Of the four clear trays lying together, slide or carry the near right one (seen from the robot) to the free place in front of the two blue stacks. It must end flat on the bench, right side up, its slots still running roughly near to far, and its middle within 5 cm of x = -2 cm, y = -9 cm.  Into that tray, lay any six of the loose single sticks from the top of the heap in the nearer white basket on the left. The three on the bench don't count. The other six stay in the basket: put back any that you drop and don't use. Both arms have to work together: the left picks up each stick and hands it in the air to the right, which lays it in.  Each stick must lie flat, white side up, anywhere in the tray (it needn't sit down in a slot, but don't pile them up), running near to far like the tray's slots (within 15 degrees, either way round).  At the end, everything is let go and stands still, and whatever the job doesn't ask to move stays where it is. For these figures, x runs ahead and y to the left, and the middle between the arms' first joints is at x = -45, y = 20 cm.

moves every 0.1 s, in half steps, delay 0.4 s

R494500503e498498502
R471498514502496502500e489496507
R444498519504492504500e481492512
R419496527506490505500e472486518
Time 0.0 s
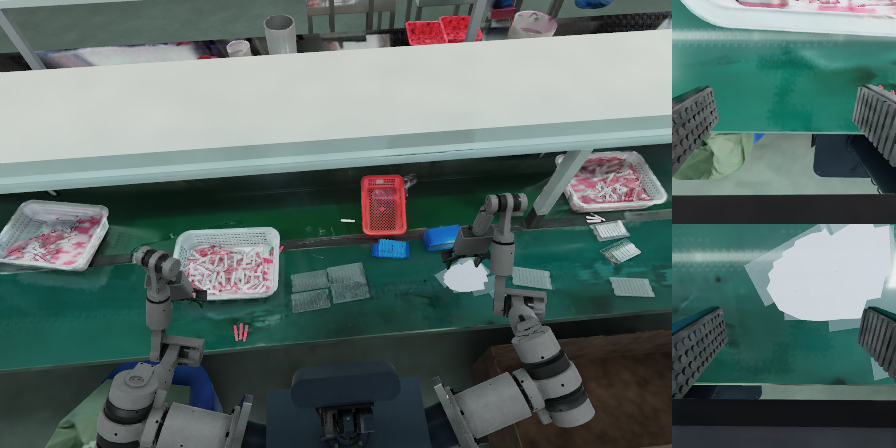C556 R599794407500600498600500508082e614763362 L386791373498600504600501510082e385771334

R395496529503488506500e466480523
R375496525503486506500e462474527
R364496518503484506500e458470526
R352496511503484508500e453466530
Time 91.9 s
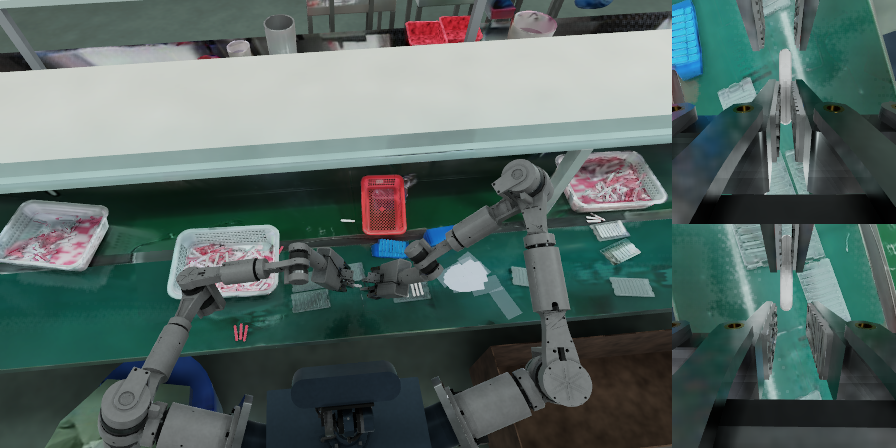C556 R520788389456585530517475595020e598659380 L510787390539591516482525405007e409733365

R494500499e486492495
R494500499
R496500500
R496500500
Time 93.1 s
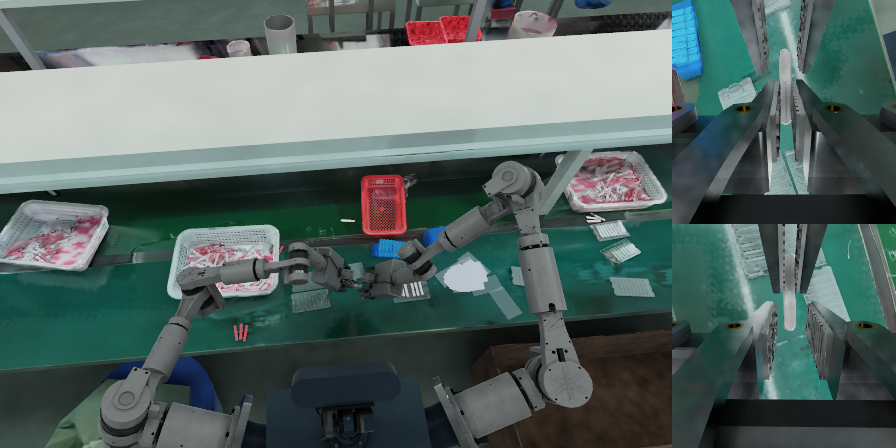C556 R517788389456585530518475595020e594659380 L510787390539591516482525405007e409733365

R500500500500500500495
R500500500500500500495e492492495
R500500502500500500495e492492495
R500500500500500500495
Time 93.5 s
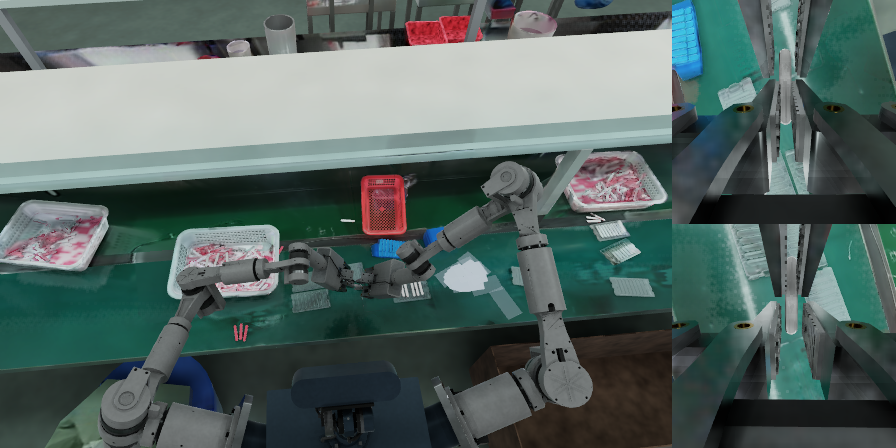C556 R516788389456585530518475595013e593659380 L510787390539591516482525405007e409733365

R500500500500500500495
R500500500500500500495
R500500500500500500507 L500500498500500500516
L500500500500500500516
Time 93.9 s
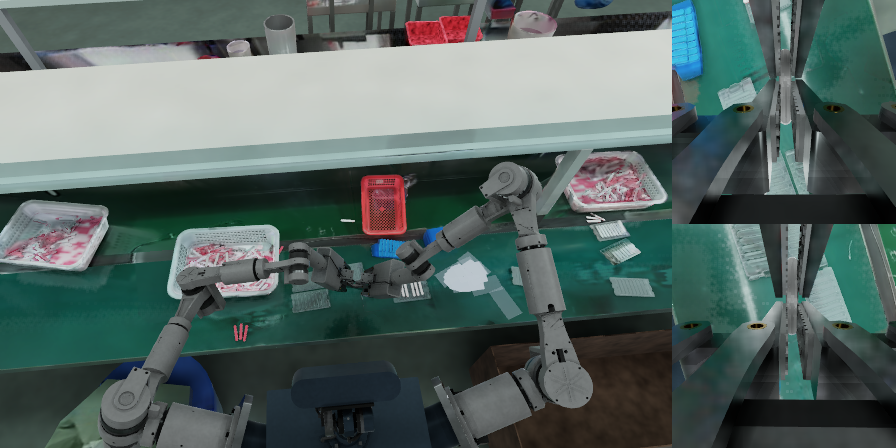C556 R516788389456585530518475595007e592658380 L510787390539591516482525405007e409733365

R508492499 L492492501500500500512
R518484498 L484482503
R520480498 L480480504
R520482498 L482482504
R510490499 L492490503
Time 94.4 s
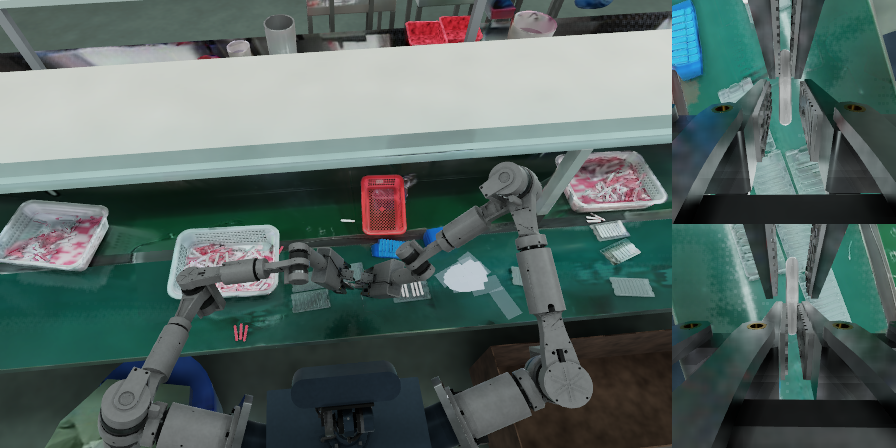C556 R516788389456585530518475595007e593658379 L510787390539591516482525405020e408733365

Re496490496
hold
hold
hold
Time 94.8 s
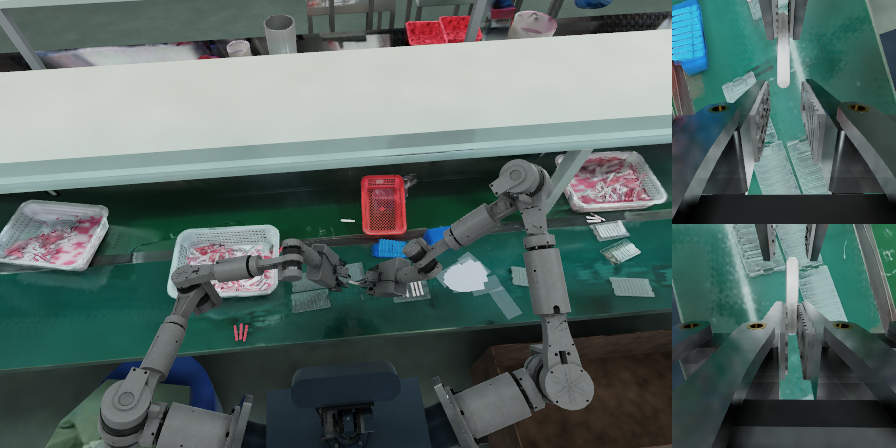C556 R519784389456584530518475595007e595654378 L506783390539590516482525405021e406732366

hold
R501506506496508500500e500506502
R511524517490528503500e507530517
R525546530481554506500e517562532
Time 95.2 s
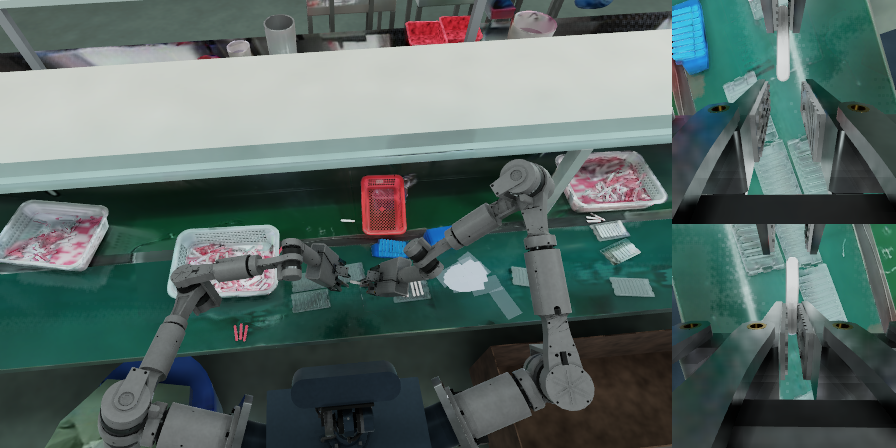C556 R520784389456585530518475595007e596654378 L506783390539590516482525405021e406732366

R545570534473576506500e529590541
R567588534471590506500e537610541
R586596522470596503500e543616534
R596592506472594500500e546610522
R599586495476586496500e543602514
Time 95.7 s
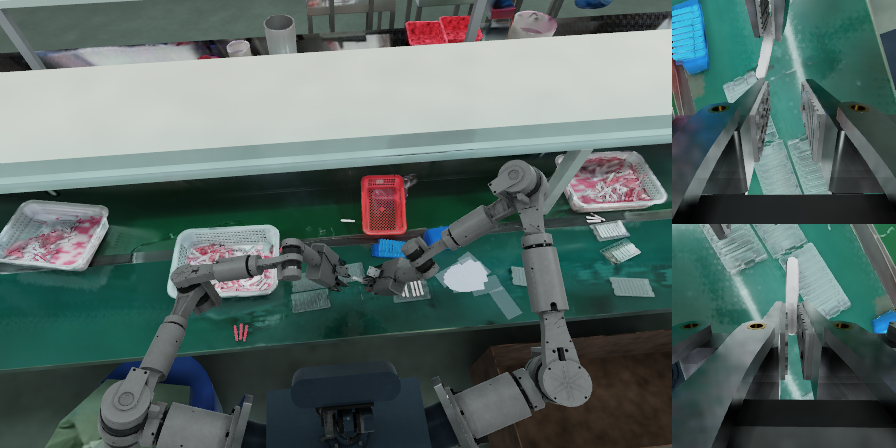C556 R523791393463586534546485588007e598662381 L506783390539591516482525405021e406732366

R582570481480564494500e536580505
R550542484488538497500e522548502
R519516494496516500500e510518501
hold
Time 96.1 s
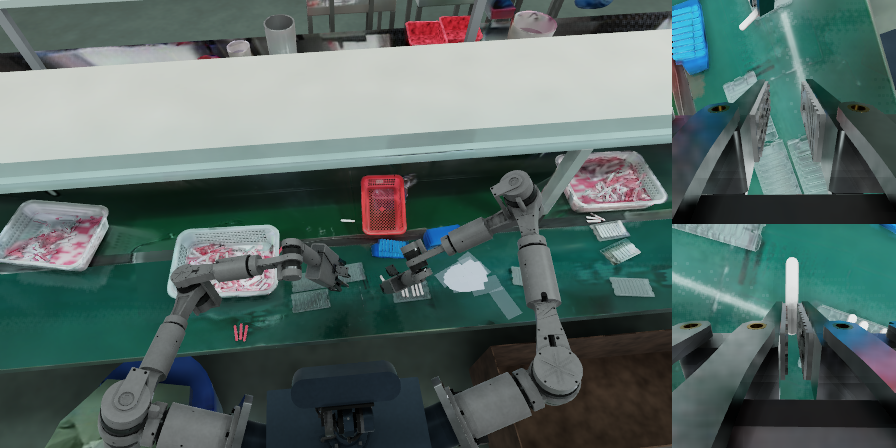C556 R545812397490594533595500530007e607686388 L506783390539591516482525405021e406732366

hold
hold
hold
R498500502
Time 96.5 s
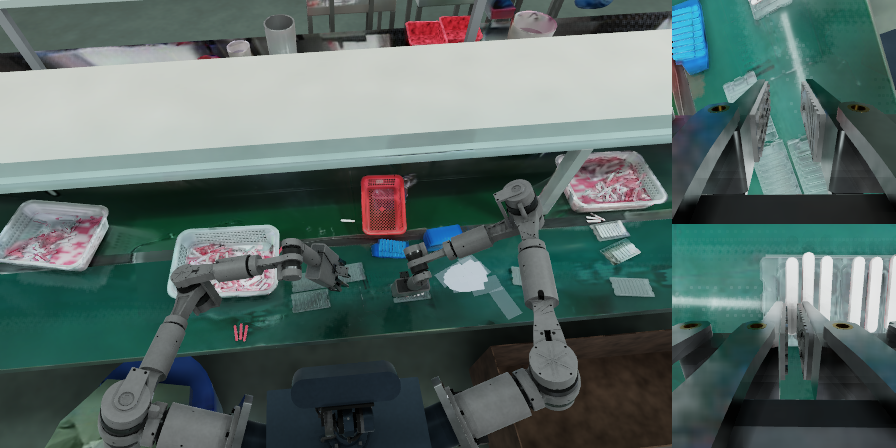C556 R552818395497596529599499513007e611694388 L506783390539591516482525405021e406732366

R498502502
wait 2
R498500500498500500514
R498500500498500500513
R502488500496500500530
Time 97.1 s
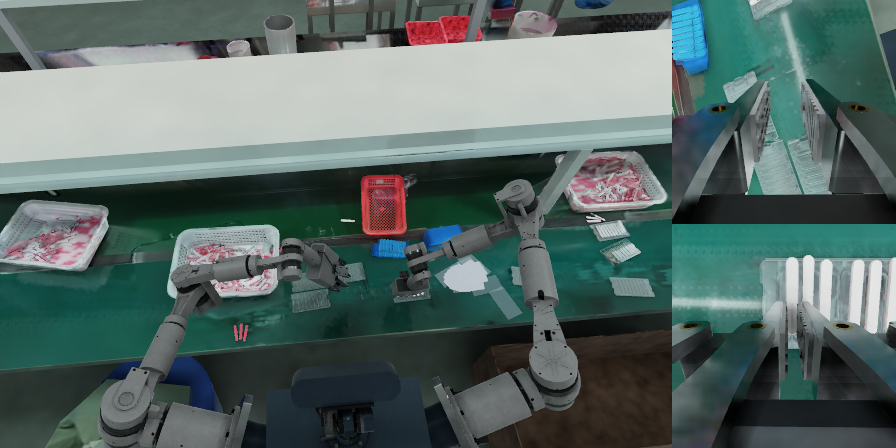C556 R552818396497596529599499512007e611694388 L506783390539591516482525405021e406732366

R504476498494500499523
R506472501494502499515
R504472498492500499500
R502474498492500499500
R506476499488500499521
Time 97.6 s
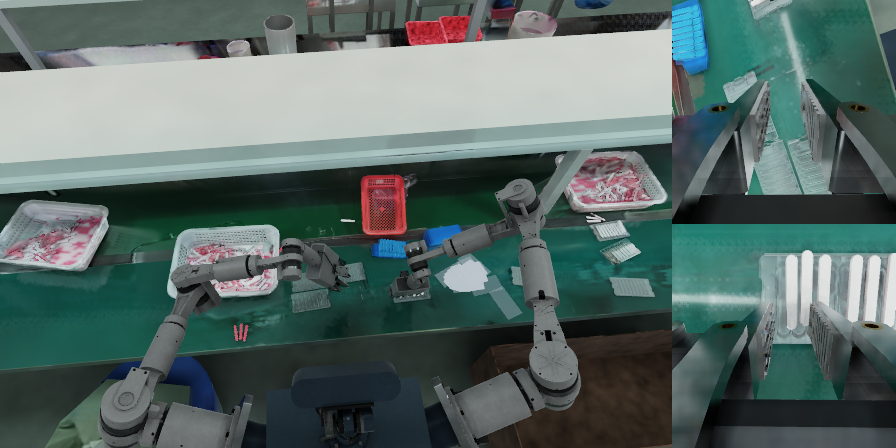C556 R553816395498596526599499512036e612692388 L506783390539591516482525405021e406732366

R508476497484500499521
R510474499484502499516
R508480499488502499500
R508480499488502499522
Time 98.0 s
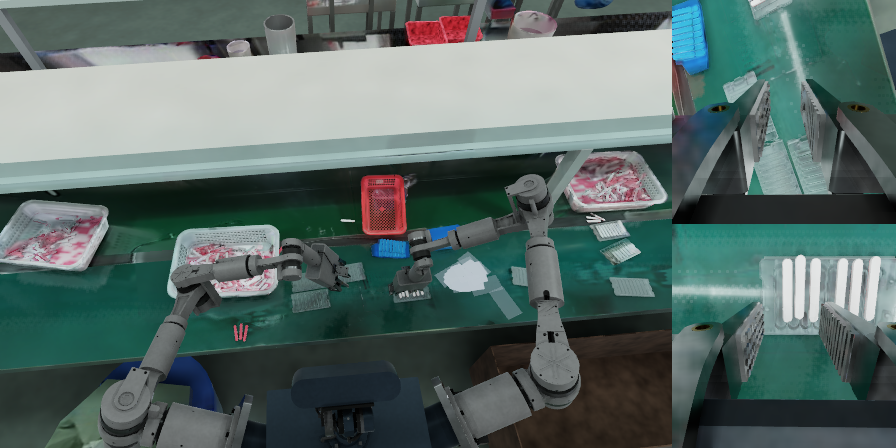C556 R553811394498598520599499513041e614688387 L506783390539591516482525405021e406732366

R508476495484500499522
R508474497484500499516
R504480498488500499505
R500492500
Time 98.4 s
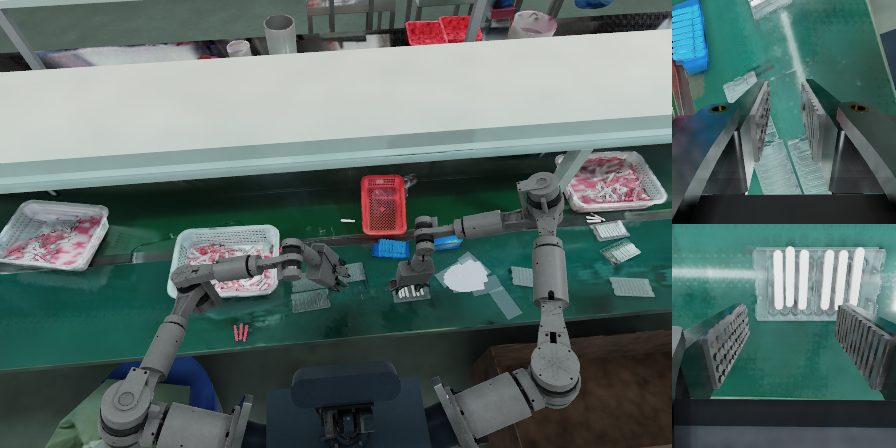C556 R556806393500600510599499512061e618686386 L506783390539591516482525405021e406732366

hold
hold
hold
hold
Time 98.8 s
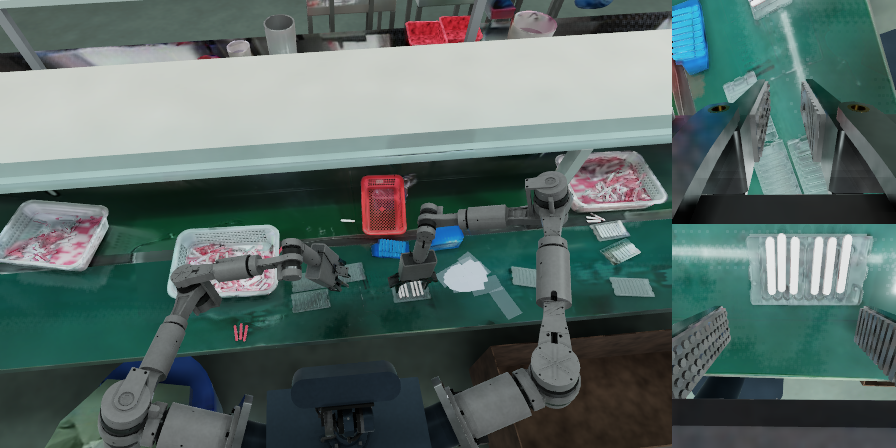C556 R557802392501600500599499513079e620685386 L506783390539591516482525405021e406732366

hold
hold
hold
hold
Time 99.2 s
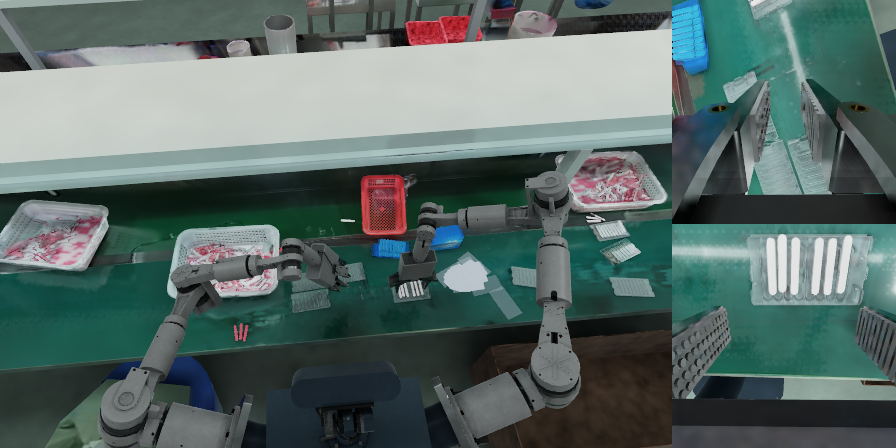C556 R557802392501600500599499513079e620685386 L506783390539591516482525405021e406732366

hold
hold
hold
hold
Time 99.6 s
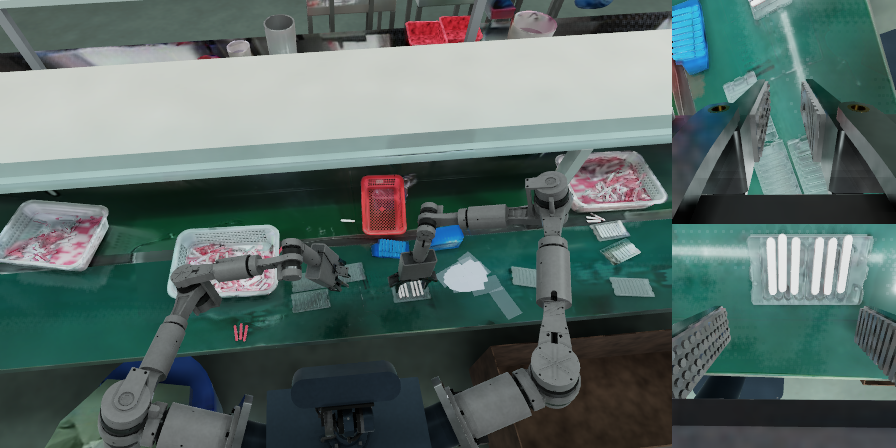C556 R557802392501600500599499513079e620685386 L506783390539591516482525405021e406732366

hold
hold
hold
hold
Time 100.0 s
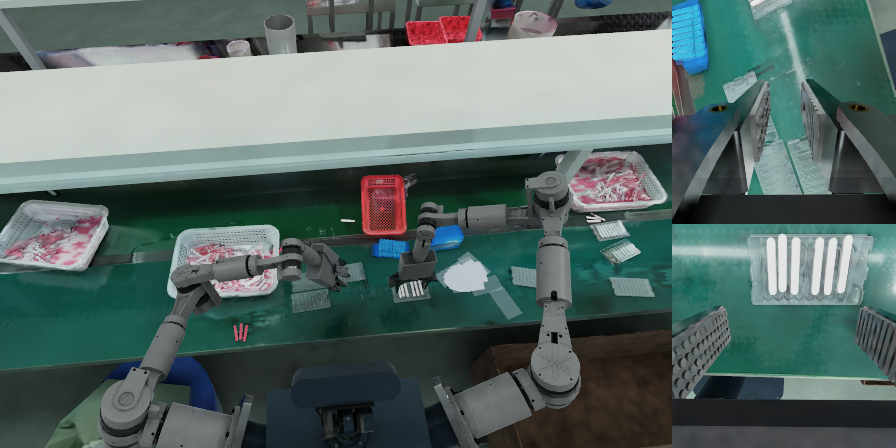C556 R557802392501600500599499513079e620685386 L506783390539591516482525405021e406732366

done
